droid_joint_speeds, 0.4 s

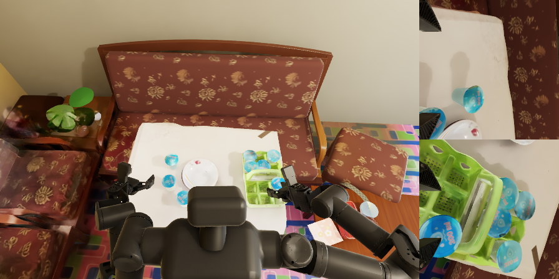R joints 79 -75 -61 -142 -87 40 -18, 345 -295 109, 52 24 -82, 43 -90 0, 69. L joints 21 12 28 -153 -6 73 -49, 375 328 150, 78 -23 -58, -26 -96 3, 108. Camera -140 2 1232, 55 2 -84, 4 -100 0

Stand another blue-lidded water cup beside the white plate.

[0.00, 0.06, -0.04, 0.05, 0.04, 0.03, 0.10, 0.35, 0.00, 0.00, 0.00, 0.00, 0.00, 0.00, 0.00, 0.00]
